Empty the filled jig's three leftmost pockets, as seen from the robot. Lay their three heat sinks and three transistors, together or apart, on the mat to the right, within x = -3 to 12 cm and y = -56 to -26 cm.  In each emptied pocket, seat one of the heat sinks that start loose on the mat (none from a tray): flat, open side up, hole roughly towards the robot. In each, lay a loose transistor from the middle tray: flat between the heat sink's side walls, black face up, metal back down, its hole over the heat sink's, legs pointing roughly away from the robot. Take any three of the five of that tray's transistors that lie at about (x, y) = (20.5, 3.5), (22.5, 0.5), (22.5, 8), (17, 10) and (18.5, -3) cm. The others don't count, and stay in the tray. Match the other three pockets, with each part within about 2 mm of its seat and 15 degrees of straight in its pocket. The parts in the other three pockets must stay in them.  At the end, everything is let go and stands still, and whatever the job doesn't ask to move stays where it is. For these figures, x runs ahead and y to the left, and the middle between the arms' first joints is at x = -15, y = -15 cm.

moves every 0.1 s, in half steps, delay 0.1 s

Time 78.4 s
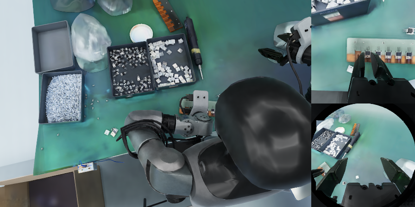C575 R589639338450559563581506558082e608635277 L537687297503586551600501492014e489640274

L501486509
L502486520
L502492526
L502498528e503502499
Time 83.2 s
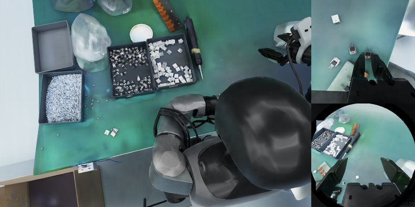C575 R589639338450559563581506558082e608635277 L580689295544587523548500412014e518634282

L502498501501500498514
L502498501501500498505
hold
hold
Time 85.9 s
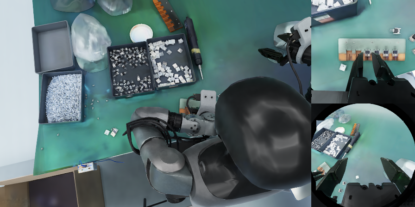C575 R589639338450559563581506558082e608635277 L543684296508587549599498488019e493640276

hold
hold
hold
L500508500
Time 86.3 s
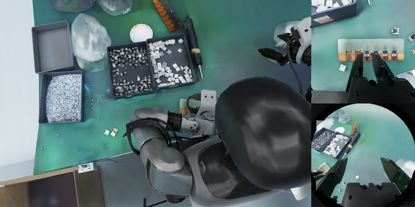C575 R589639338450559563581506558082e608635277 L543684296508586550599498488019e493641276

L497518501
L497518501
L496516501
L496510499
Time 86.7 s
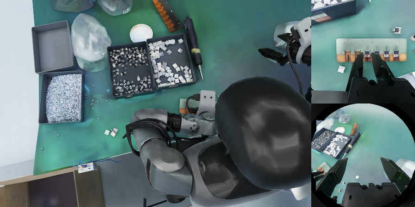C575 R589639338450559563581506558082e608635277 L543686296508586550599497488019e493641275

L498506499e501510490
Le501510492
hold
hold
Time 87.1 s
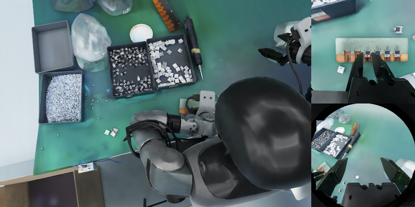C575 R589639338450559563581506558082e608635277 L543687296508586550599497488019e493642274

hold
L498502499500498500493
L498502499500498500493
L501502498500498500495
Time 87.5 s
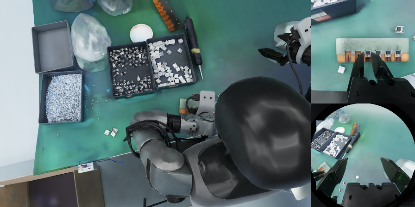C575 R589639338450559563581506558082e608635277 L543687296508586550599498488015e493642274

hold
hold
hold
hold
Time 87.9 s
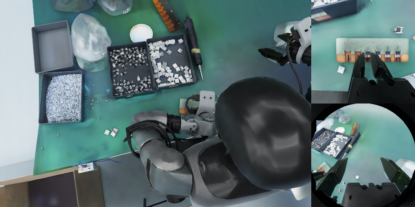C575 R589639338450559563581506558082e608635277 L543687296508586550599498489014e493642274

hold
L498498499
L498494499
L501490498
L503486499
L503484509
L503486518
L505492525e500500500
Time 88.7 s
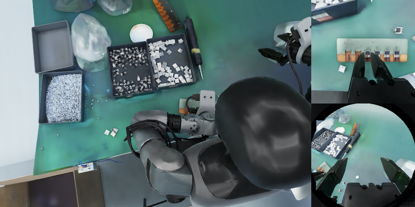C575 R589639338450559563581506558082e608635277 L542685297507586550599499489014e493642274

L505498525e501504496
L504502520
L506502514
L505504506
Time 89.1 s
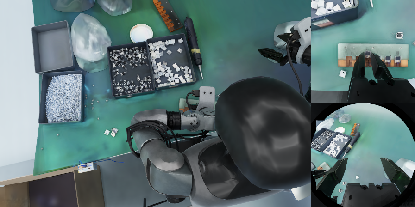C575 R589639338450559563581506558082e608635277 L542686300506587549599499489014e493642274

L503504503
L504504501
L504506501e500514485
L504504501e500512487
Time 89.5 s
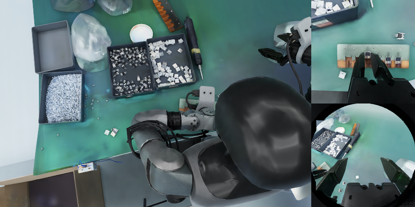C575 R589639338450559563581506558082e608635277 L543687300506586550599499490014e493643273

L504504501
L504504501
L504504501
L504504501
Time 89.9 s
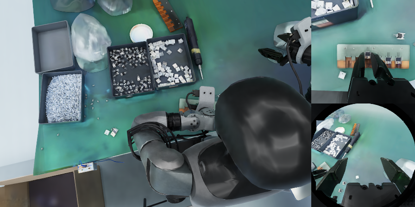C575 R589639338450559563581506558082e608635277 L543687300506586550599499489014e493644272

L504504501
L504504501
L504504501
L504504501
L504504501
L504504501
L504504501
L504504501
L504500501499502497495
L502496501
L504486501499502497504
L504478499
L536466505508520494500
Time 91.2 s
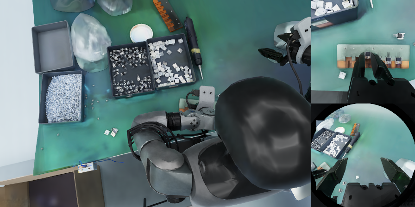C575 R589639338450559563581506558082e608635277 L543686300507586550599498489014e494644273

L567460509517538493500e525496514
L606468509519560492500e548494522
L627478509518570491500
L637490504509576497500
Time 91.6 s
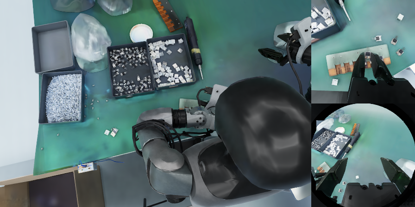C575 R589639338450559563581506558082e608635277 L559680302528581552591495459014e502641276

L637502493501576503500
L623520483493570510500e606464515
L609530480487564515500e614458499
L578532491489550515500
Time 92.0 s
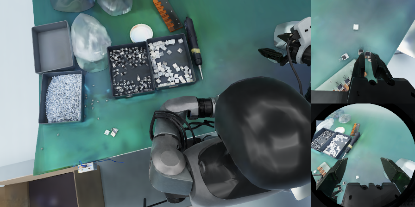C575 R589639338450559563581506558082e608635277 L585682298547582533563495423014e518634281

L549532503495538515500
L522538503496522511500
L513534500499514508500
L503520505501506504500
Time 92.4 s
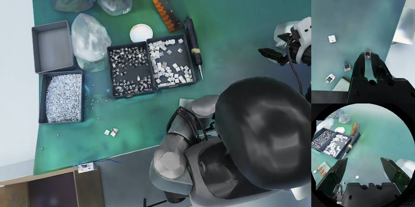C575 R589639338450559563581506558082e608635277 L592688298546586522549496413014e531629278

L503506503
hold
L504498499
L503498499
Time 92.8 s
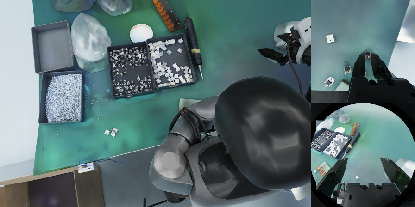C575 R589639338450559563581506558082e608635277 L592689299545586521549496413014e532629277

L503498499
L503498497
hold
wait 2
R500500500500500500460 L501498498500500500514
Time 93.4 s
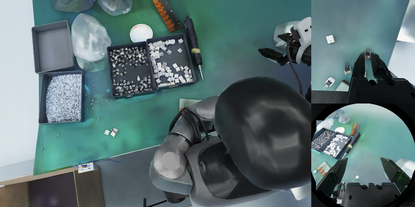C575 R589639338450559563581506558082e608635277 L592688298545586522548497412014e533629277

R500500500500500500460 L500498500500500500505
R500500500500500500460
R500500500500500500475
R500500500500500500488
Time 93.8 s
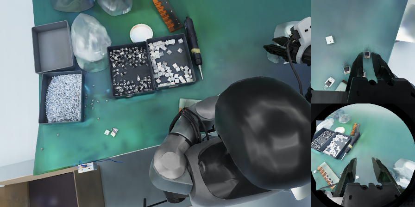C575 R589639338450559563581506558027e608635277 L593688298546586522547497412019e533629277

hold
hold
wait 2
R485510495493484496500 L500498500
R467522492487466489500 L500496500
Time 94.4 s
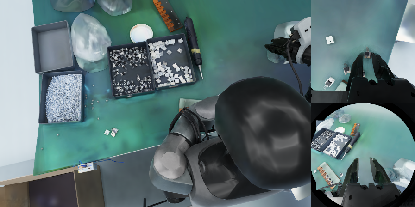C575 R589640338450560562580506559025e609634277 L593688298546586522547497412019e533629277

R445538482478440484500 L500490500
R429548478472424483500 L501484498
R422554469466414483500e504446541 L468474500495494503500
R422560462463410484500e492442550 L436464503491486508500
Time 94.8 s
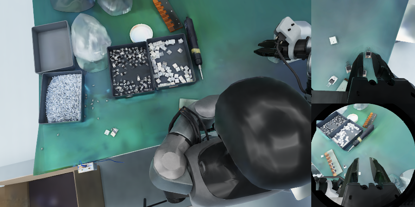C575 R578646336438573529551508586025e609628282 L590686300544587523549498413019e528629279

R430560457464414488500 L401458502485478508500
R436558457464422493500 L388454489482474503500
R447552456471432493500 L375458492485470495500e380564487
R455548456474438496500 L375456490491468489500e384570461
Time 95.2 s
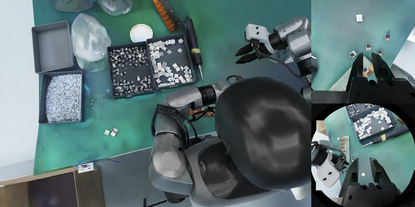C575 R565654329440579484505523597025e604619291 L567682302534591522566494425019e510633282

R456544454477442499500 L374454500502466480500
R455540456481444500500 L367452508512462476500
R449546444484438503500 L372458499517462474500
R441550435487430506500 L375458498524462472500
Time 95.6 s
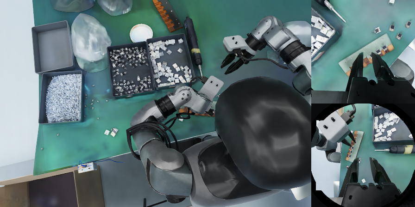C575 R556662321453576454469534589025e595614299 L540678301535588532582487445019e487642268

R431552421499428510500 L374458500532462479500e405498371
R424552417510428516500 L370456507538462487500e424482362
R418550409523434520500 L366452512540464498500
R410550406533436523500 L360452516539464508500
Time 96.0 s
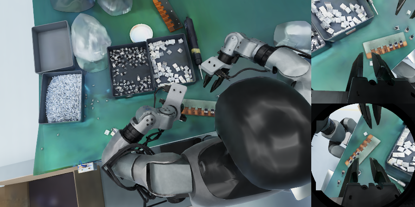C575 R542672305471574439431528566025e585616302 L515674298531580552593486465019e471640246

R418548415537446522500 L379452518533470515500
R419546424539452521500 L395454519528474517500
R440542451535466515500 L438468516519486512500
R453538468529476514500 L474480510511494506500
